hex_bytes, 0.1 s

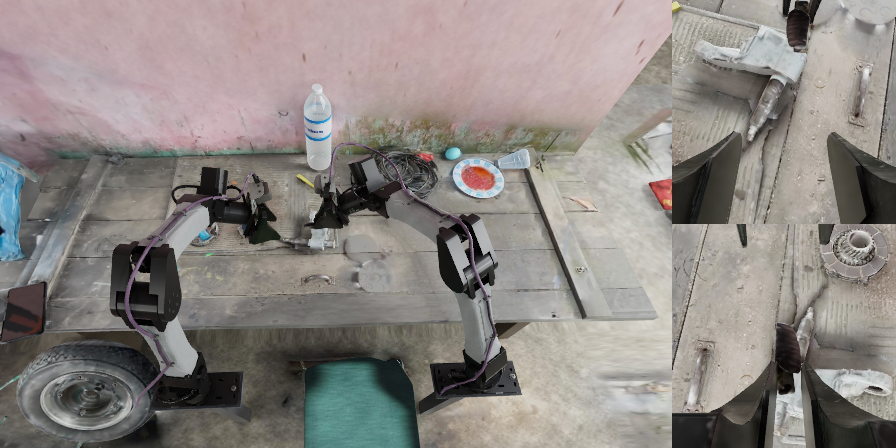R -39 842 551, -91 39 -11, -12 2 99, 17. L -154 839 536, 88 45 19, 26 -11 -96, 62. Camera 977, 1 84 54, 100 -1 0

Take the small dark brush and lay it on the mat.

800800800800800800FFF8058028247ED7FD8134A2
